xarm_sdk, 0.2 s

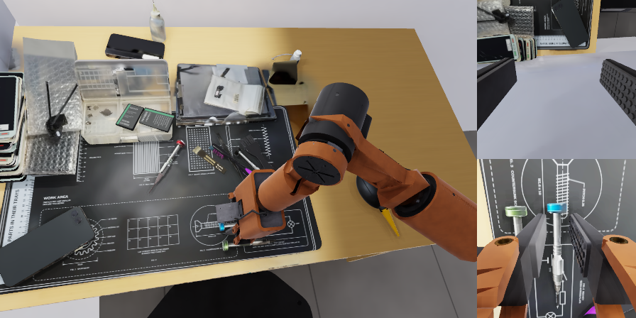R 325 7 22, 6 15 -99, 100 0 6, 22. L 382 391 339, -3 -1 -100, -100 2 3, 73. Camera 200 88 608, 40 -17 -90, -13 -98 13
right.set_servo_cartesian([324.9, 7.1, 21.7, 176.5, -8.4, 90.6])
right.set_gripper_position(256)
left.set_servo_cartesian([382.3, 391.1, 339.4, 178.3, -0.7, -91.2])
left.set_gripper_position(850)

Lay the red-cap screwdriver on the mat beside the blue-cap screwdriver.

right.set_servo_cartesian([324.9, 7.3, 21.7, 176.4, -8.4, 90.6])
right.set_gripper_position(300)
left.set_servo_cartesian([382.4, 391.1, 339.5, 178.3, -0.8, -91.2])
